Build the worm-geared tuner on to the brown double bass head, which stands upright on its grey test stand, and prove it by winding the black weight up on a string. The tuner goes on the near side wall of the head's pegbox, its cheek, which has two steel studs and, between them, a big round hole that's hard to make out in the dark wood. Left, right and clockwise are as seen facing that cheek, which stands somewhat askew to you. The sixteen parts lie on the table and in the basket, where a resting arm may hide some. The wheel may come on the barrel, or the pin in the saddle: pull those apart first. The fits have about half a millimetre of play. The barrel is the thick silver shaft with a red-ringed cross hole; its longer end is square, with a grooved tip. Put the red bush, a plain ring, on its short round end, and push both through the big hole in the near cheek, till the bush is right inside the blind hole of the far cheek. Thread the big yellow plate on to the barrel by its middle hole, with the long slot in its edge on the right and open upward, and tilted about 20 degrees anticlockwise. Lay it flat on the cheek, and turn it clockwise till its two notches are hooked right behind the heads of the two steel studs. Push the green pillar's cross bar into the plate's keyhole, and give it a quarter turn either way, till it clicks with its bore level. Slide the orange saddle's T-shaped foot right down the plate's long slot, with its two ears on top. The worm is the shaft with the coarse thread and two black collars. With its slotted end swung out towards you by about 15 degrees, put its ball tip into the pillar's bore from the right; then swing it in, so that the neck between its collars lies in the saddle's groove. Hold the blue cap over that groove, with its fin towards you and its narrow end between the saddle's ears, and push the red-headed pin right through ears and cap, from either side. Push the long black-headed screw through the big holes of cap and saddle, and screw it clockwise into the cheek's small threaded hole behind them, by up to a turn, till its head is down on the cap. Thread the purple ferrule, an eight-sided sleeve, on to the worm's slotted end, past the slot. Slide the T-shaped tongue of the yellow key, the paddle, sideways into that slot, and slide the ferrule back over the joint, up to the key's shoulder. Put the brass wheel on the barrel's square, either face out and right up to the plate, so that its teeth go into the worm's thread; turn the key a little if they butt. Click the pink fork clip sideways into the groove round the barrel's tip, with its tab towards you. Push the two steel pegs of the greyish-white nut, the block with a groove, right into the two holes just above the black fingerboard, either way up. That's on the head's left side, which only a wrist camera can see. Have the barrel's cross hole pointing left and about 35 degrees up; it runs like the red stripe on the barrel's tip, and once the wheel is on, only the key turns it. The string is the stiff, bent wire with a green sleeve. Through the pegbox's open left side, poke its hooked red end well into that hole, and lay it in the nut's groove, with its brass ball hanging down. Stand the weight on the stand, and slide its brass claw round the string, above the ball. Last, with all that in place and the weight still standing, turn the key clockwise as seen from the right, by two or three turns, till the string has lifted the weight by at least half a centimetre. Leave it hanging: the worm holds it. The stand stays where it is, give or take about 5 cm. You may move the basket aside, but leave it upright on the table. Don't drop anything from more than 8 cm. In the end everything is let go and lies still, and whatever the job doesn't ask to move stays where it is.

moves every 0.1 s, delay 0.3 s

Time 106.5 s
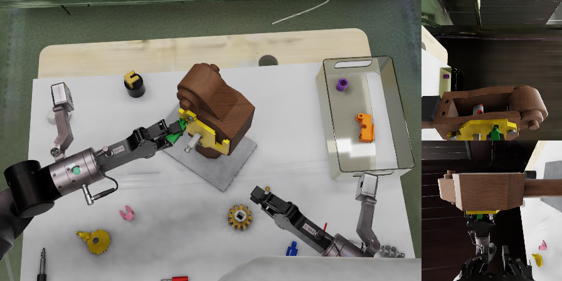C571 R518691294422506563503600495020e617648201 L486682319592499540499400500012e401643229

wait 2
L502499500
L502499501
L502499502
L501499502
L501500502
L502500502
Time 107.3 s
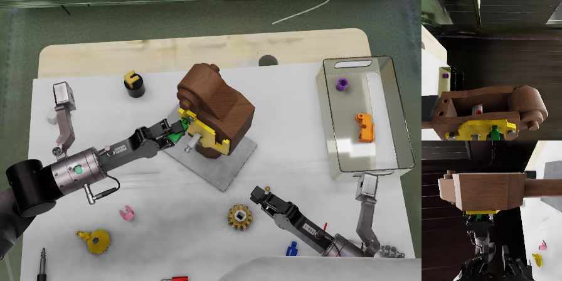C571 R518691294422506563503600495020e617648201 L487682320592499540499400500012e402644229

L502500502
L502500502
L502500502
L502500501
L501500501
